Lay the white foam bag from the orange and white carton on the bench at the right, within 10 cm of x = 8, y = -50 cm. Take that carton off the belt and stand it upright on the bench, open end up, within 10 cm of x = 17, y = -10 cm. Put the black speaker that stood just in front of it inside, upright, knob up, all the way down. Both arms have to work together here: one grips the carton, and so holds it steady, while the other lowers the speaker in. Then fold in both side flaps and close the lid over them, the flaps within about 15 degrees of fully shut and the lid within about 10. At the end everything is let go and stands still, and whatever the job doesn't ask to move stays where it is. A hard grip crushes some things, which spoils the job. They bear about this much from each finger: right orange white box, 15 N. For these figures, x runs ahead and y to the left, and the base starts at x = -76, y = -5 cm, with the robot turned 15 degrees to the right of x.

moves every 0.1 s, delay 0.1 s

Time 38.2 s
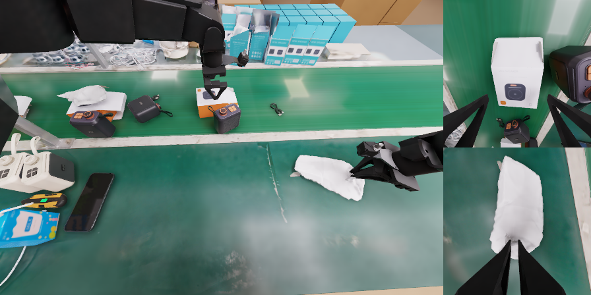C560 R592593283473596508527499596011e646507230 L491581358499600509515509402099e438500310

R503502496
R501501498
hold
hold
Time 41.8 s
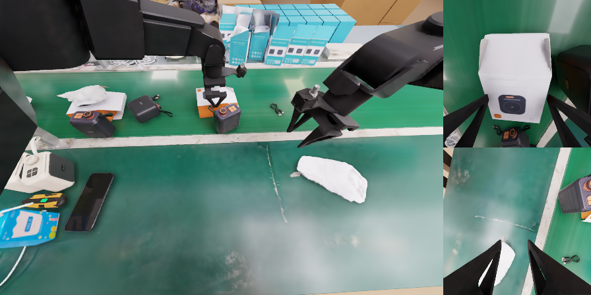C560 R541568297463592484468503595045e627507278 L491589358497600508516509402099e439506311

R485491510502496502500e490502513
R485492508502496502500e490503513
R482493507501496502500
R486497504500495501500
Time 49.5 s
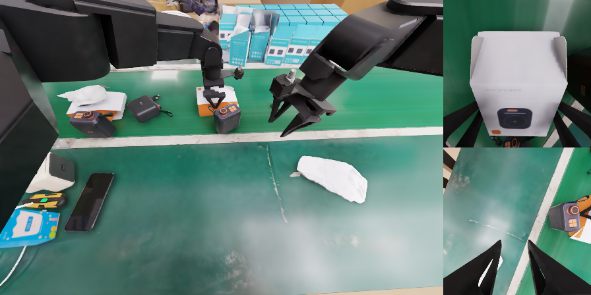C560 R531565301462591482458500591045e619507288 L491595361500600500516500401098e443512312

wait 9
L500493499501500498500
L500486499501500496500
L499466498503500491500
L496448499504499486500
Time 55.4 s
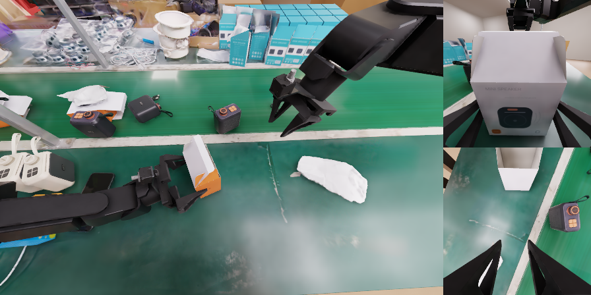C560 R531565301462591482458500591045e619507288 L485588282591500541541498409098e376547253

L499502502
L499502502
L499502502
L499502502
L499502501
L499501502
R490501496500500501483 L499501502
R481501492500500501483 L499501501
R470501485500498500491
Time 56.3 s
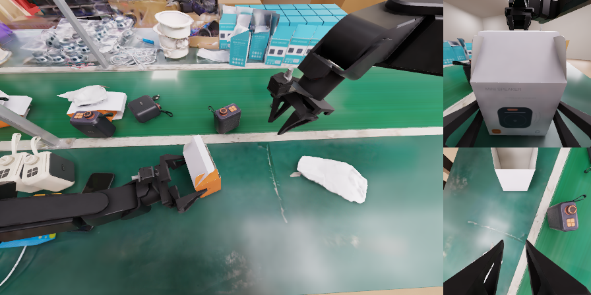C560 R528565302461591484461500592027e617507290 L485588282591500541541499409098e376547253

R465502481 L499501501
R465503479499497501500 L499501502
R467504479498498501500 L499501501
R467506479
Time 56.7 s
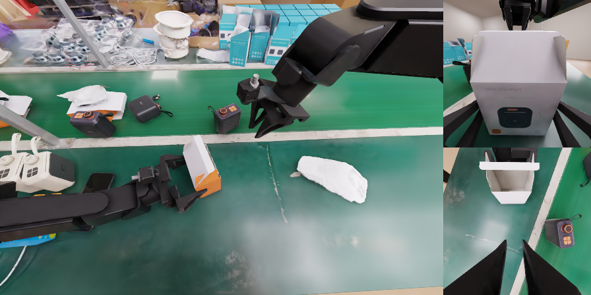C560 R515565297461591485462499592027e608508297 L485588282591500541541499409098e376547253

R466505479498497500500
R466505478498497500500e470516520
R467505479e469517518
R470504479498498501500
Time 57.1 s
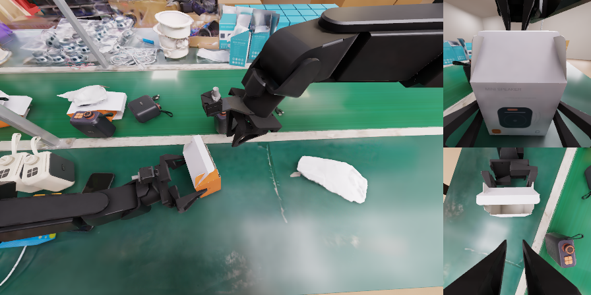C560 R501567291461591484462500592027e596510304 L485588282591500541541499409098e376547253

R471503481
R469504481
R479504484
R482504485499497500500
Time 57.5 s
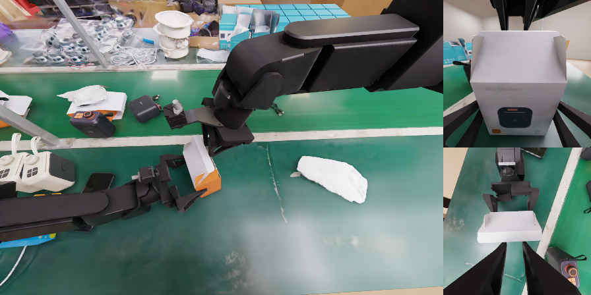C560 R489567285462591483460500592027e584513309 L485588282591500542542499409098e376547253

R479504487
R472504483e469515509
R472504483e468516508
R478503489
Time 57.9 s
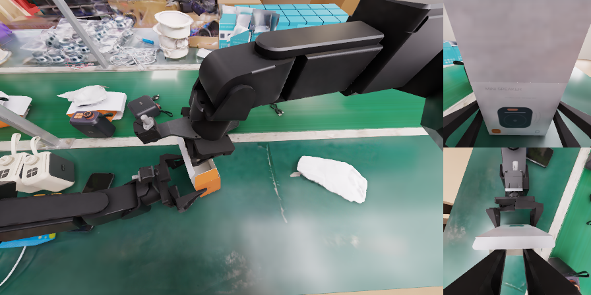C560 R481568280462591482460501591027e574516312 L485588282591500542542499409098e376547253

R484501495
R497502500
R506503503
R514504507
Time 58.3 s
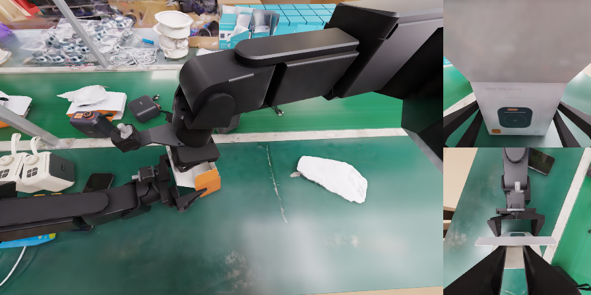C560 R477568278462591482458501591027e570517313 L485588282591500542542499409098e376547253

R518505510
R517505509
R513505505
R511505503
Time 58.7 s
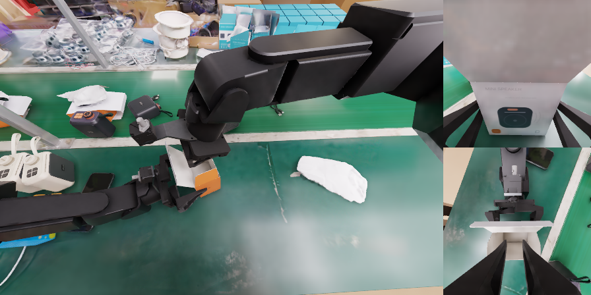C560 R482569282462591483459500591027e575517312 L485588282591500542542499409098e376547253

R510504502
R510504502
R510504502
R511504502
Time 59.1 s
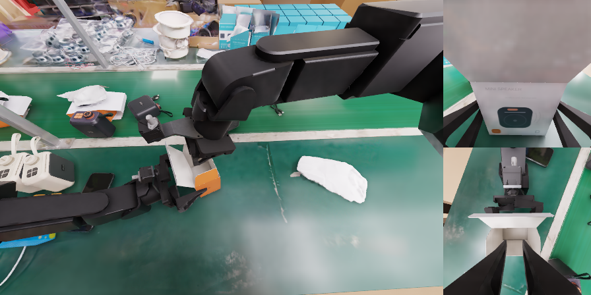C560 R484569283462591483459500591027e578517311 L485588282591500542542499409098e376547253

R510504502
R508504501e510508497
R505503499e507508498
R504503499
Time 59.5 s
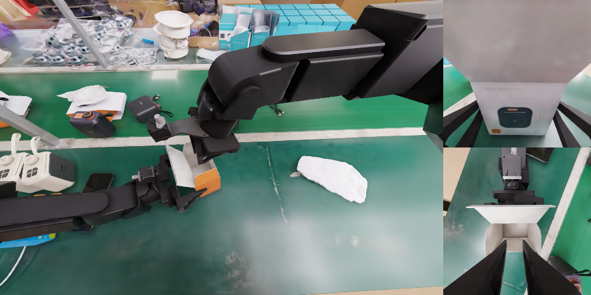C560 R486570283462591482459501591027e580518311 L485588282591500542542499409098e376547253

R504501500
R503501500
R504501500
R503501500
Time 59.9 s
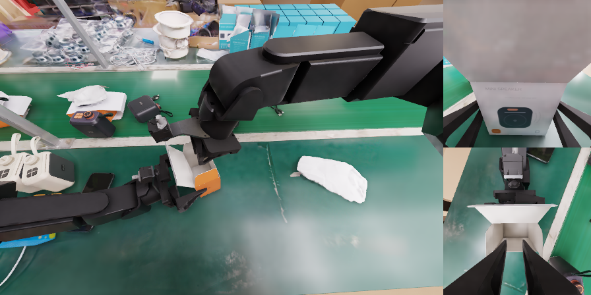C560 R487570283462591482459501591027e580519311 L485588282591500542542499409098e376547253

R502501500
hold
hold
R499502500500500500540
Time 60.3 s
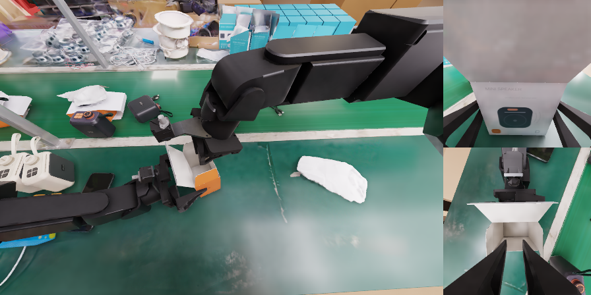C560 R487570283462591482460501592027e581519311 L485588282591500542542499409098e376547253

R499502500500500500540
R499502500500500500540
R498501500500500500522
R499501500500500500510
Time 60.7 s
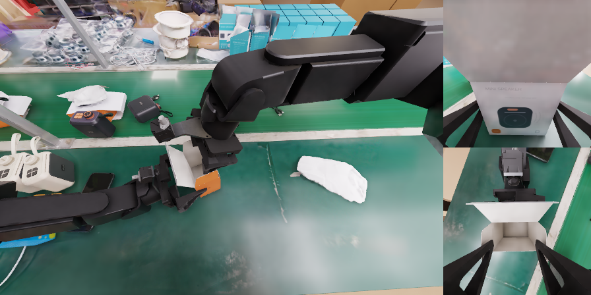C560 R487570283462591483460501592080e581519311 L485588282591500542542499409098e376547253

R499500500
R503485502
R508471504
R510469513502506501500
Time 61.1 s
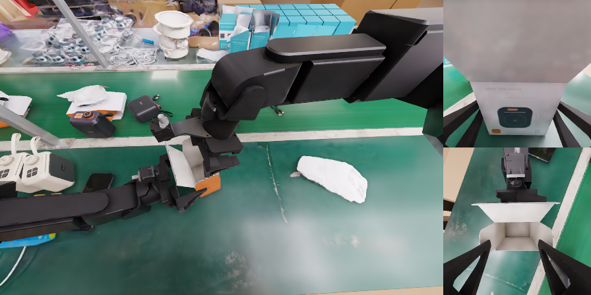C560 R488567282462590479459504591082e583518310 L485588282591500542542499409098e376547253

R509474521503513501500
R508487520501516500500
R507493520502518500500
R507496521502518500500
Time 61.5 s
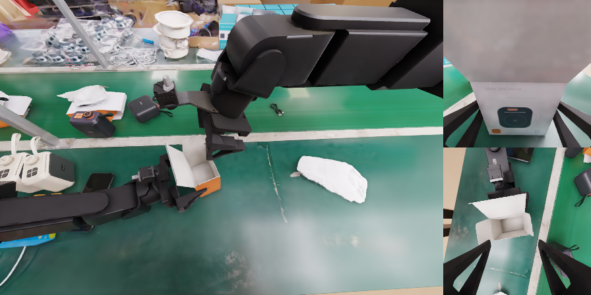C560 R491561291459590490482503598082e588514308 L485588282591500542542499409098e376547253

R507496520502518500500
R506497522501519500500
R506497520501518500500
R506497521502518500500
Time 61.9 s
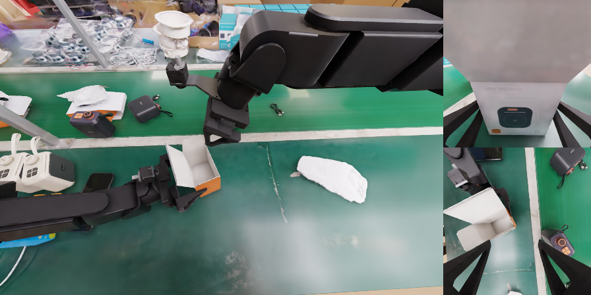C560 R493561300458591502511502599082e591514307 L485588282591500542542499409098e376547253

R506498520501518500500
R506500520501518500500
R506501521501519500500
R506504519501518500500
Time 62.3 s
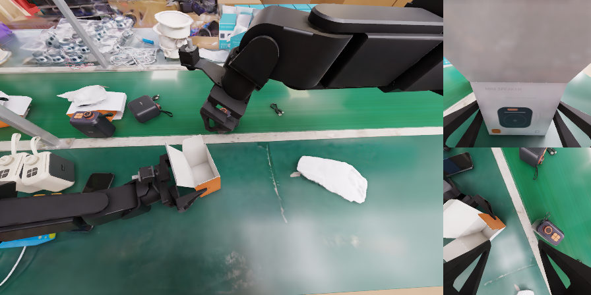C560 R495561310461591516539501592082e591514307 L485588282591500542542499409098e376547253

R504507518500517499500
R504511516499518499500
R501512517500518499500
R500513517499517499500
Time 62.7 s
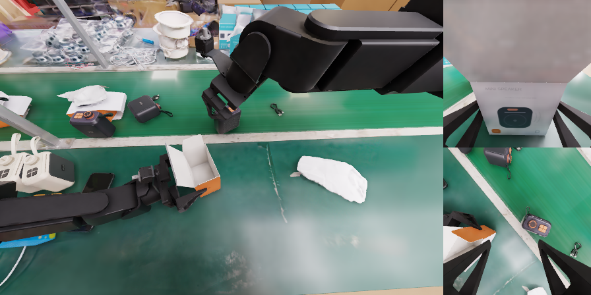C560 R499563318467590527564500577082e589515308 L485588282591500542542499409098e376547253

R500511517499516499500
R500509511500510499500
R499508509500508499500
R499507509499509499500
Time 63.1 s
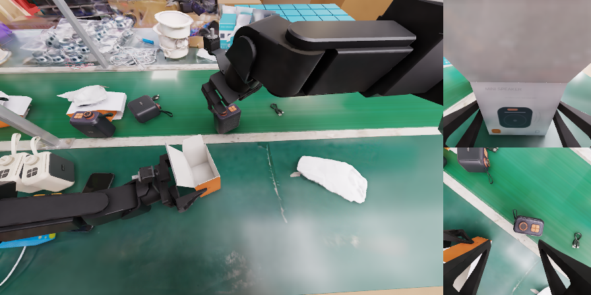C560 R500565323473590533578501563082e586517309 L485588282591500542542499409098e376547253

R498507509499508499500
R498507508500506499500
R498507506500505499500
R498507505500505499500
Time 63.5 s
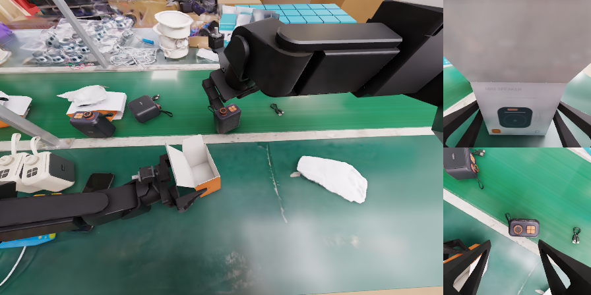C560 R501567327476591535584501554082e584518310 L485588282591500542542499409098e376547253

R497505506500505499500
R498506506500505499500
R498505504500504499500
R497505501
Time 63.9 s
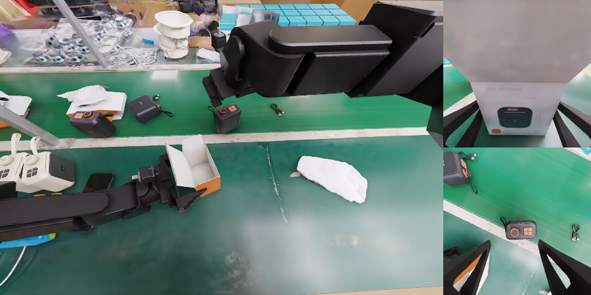C560 R501567329479590537588501548082e582518310 L485588282591500542542499409098e376547253

R496504500
R496504500
R497503499
R497503499
R497502500
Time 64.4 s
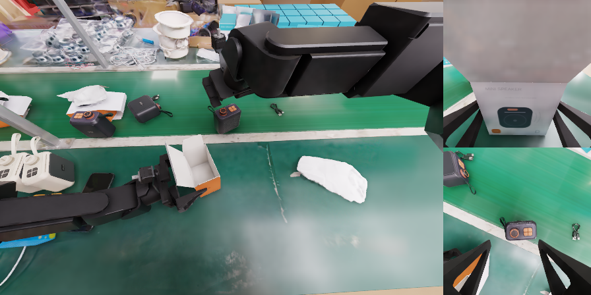C560 R501568329480591537588500548082e581518311 L485588282591500542542499409098e376547253

R499502500
R500501500
hold
hold
R499506501500498500460
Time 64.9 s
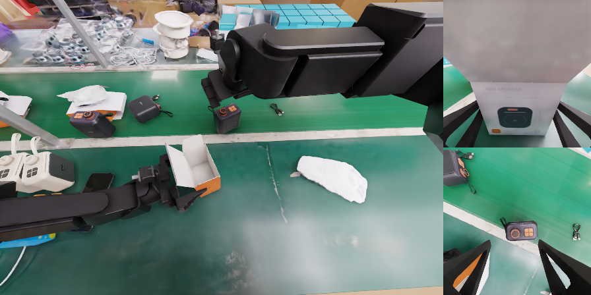C560 R500568329480591537588500548082e581519311 L485588282591500542542499409098e376547253

R499512502500497500460
R501520503499499500474
R503520503499500500495
R503517503499500499500
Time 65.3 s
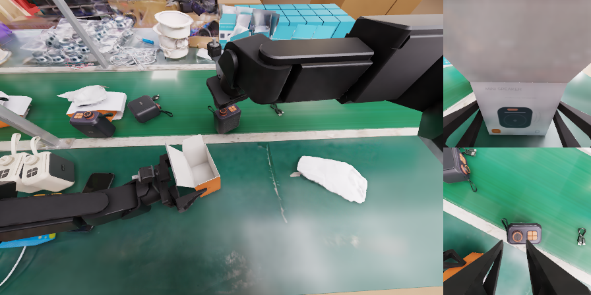C560 R499574329478591536586501552041e581522311 L485588282591500542542499409098e376547253

R503512504
R503509504
R503509503
R503509503499500500500
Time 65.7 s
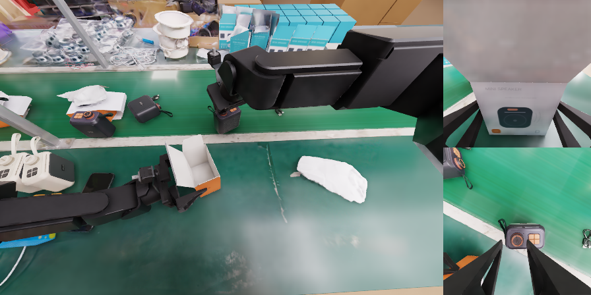C560 R499577330478591536586500552041e580525310 L485588282591500542542499409098e376547253

R504509503
R504506503
R504506502
R503506503
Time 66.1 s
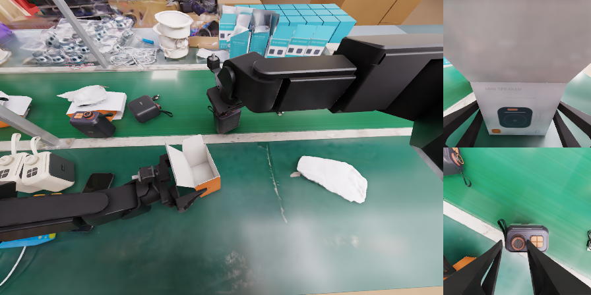C560 R498580330477591535585501553041e580527310 L485588282591500542542499409098e376547253

R504506502
R504503502
R503501502
R503501502
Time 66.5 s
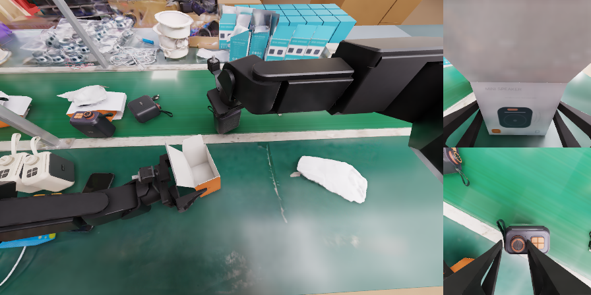C560 R498581330478591535585501552041e581528310 L485588282591500542542499409098e376547253

R503501502
R503501502
R503501502
R503501502
R503501501
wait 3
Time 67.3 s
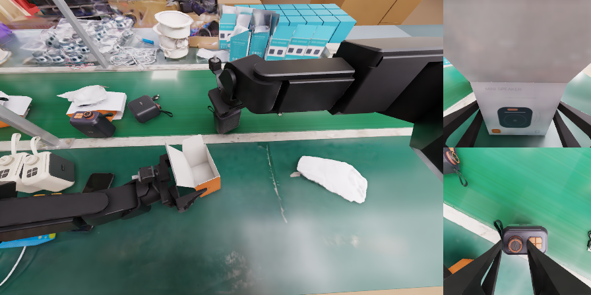C560 R499581331478591535585501552041e581528310 L485588282591500542542499409098e376547253

hold
R500500500500500500468
R500500500500500500468
R500500500500500500480
R500500500500500500484
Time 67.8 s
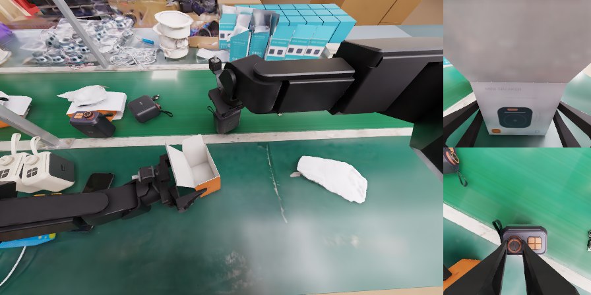C560 R499581331478591535586501552025e581528310 L485588282591500542542499409098e376547253

R500500500500500500484
R500500500500500500484
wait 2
R499497500
R499493500
R499481500500497500490
R499471500500495500490
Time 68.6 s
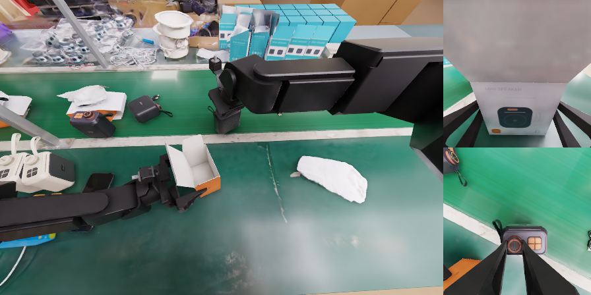C560 R500581330479592534585500553025e582525310 L485588282591500542542499409098e376547253

R498455500502490501490
R495442502504487503490
R496439499504485503490
R496442495503482502490
